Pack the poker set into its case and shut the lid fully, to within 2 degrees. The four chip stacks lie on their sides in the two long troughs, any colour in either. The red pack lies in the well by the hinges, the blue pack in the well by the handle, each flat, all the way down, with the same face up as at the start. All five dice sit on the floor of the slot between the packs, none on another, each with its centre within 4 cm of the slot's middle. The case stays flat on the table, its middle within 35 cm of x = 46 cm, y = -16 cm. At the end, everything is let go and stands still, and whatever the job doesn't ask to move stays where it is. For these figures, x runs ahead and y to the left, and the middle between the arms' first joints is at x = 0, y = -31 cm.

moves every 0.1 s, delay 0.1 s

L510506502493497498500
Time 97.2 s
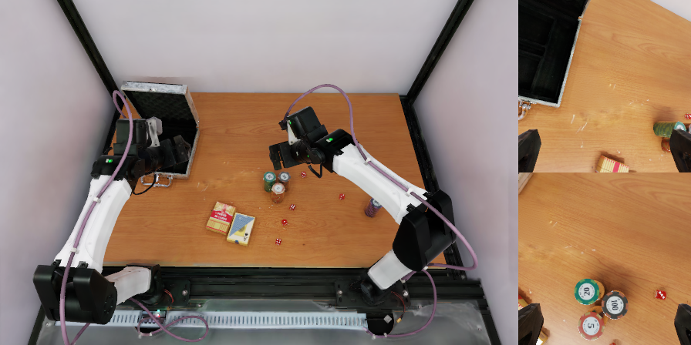C558 R517690382470580552592510538089 L439683378527571565590458509089

L521512503486495496500
L530516505480492494493
L532515506478490493493
L530512506478488493490
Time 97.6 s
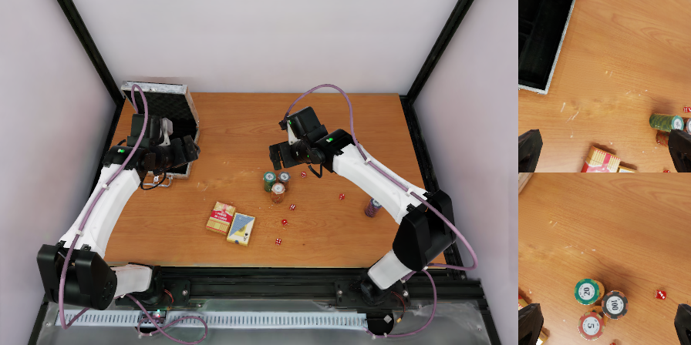C558 R517690382470580552592510538089 L446689379529579554589457516085

L529512505478486493494
L530514503477486493491
L531515502476486493494
L531515501475487493494
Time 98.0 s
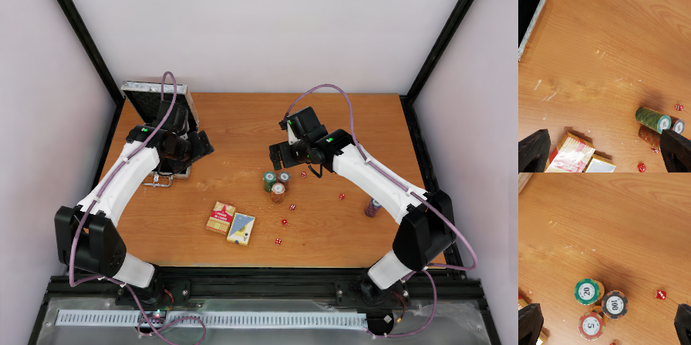C558 R517690382470580552592510538089 L457694382530588538584457534074

L532515501475487492500
L533515499475488492500
L535515497474488491500
L537514496474489491500
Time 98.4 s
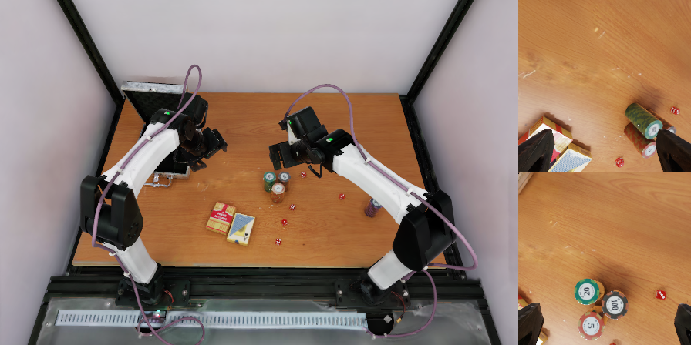C558 R517690382470580552592510538089 L466700385531593521577463552070

L538513496473489490500
L538514495473489490500
L538514494472489490500
L538514492471489491500
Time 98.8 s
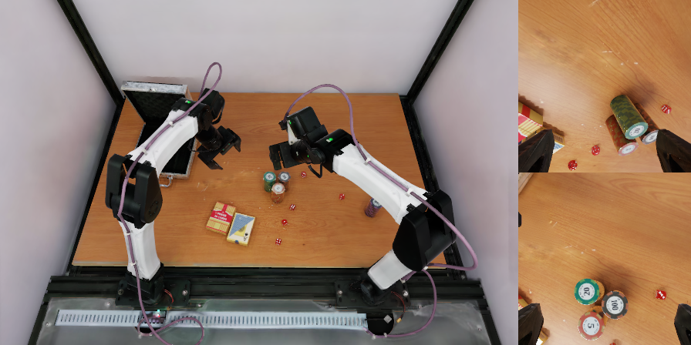C558 R517690382470580552592510538089 L476706387537593503568471567070

L538513492471489491500
L527506490478492493500
L525505488479492493500
L522502487480493494500
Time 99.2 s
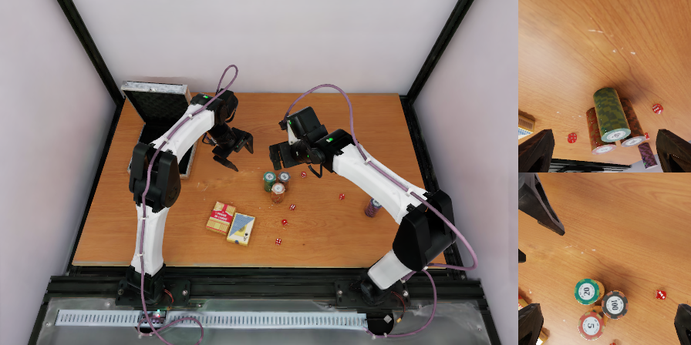C558 R517690382470580552592510538089 L486713389543589488560482578070

L525501491481493493500
L520502491484495495500
L516503488484496496500
L514500488486496496500
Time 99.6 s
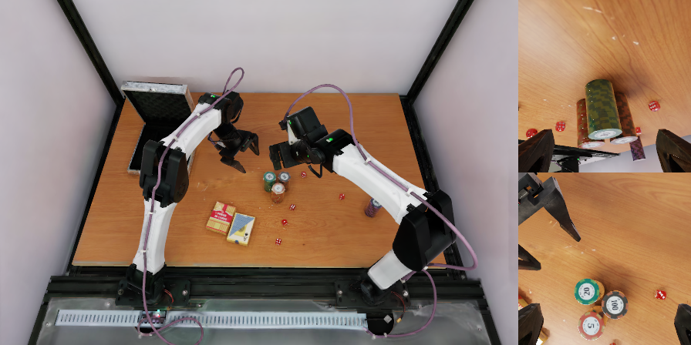C558 R517690382470580552592510538089 L491715389548585479555489583070

L514499490487496496500
L513500489488496496500
L513500490488497496500
L513500490488497496500
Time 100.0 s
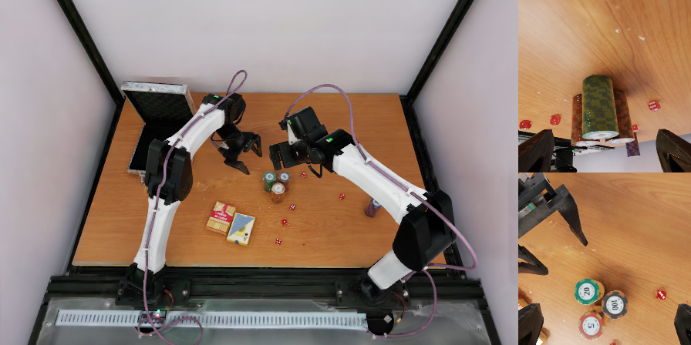C558 R517690382470580552592510538089 L494717389550583475552494585070

L513500491488497496500
L511499490490498497500
L508497490491498497500
L507494490493499498500
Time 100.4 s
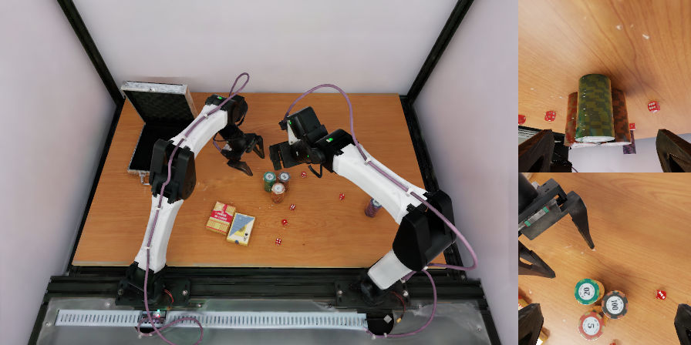C558 R517690382470580552592510538089 L496719389552580471550498586070

L506493491494499498500
L505494491494499498500
L505495491494499498500
L504495491494500498500
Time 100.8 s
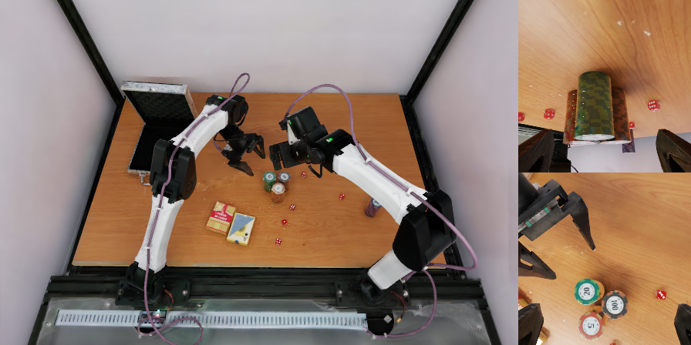C558 R517690382470580552592510538089 L496718389553580471550498587070

L504495491494500498500
L504495491495500498500
L504495492495500498500
L504495492495500498500
L504496492495500498500
L504495492495500498500
L504496492495500498500
L504495492495500498500
L504495492495500498500
L504495492495500498500
L504496492495500498500
L504495492495500498500
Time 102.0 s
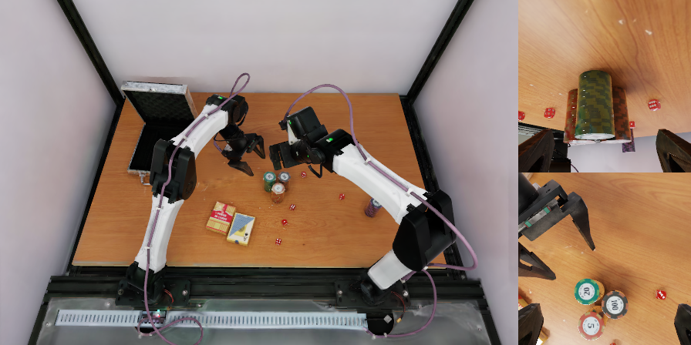C558 R517690382470580552592510538089 L496718388553579471550499587070

L504496493495500499500
L504497494496500499500
L503497494496500499500
L503498493496500499500
